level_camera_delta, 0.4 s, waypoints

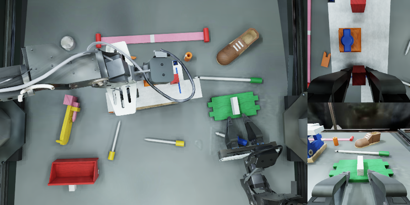R 233 685 0, -16 26 95, 99 4 16, 32. L -62 598 83, 17 98 1, 15 -1 -99, 20. Camera 714, -1 100 7, 100 1 0

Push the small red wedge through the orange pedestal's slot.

R501503514501501498501 L499499498500499500516
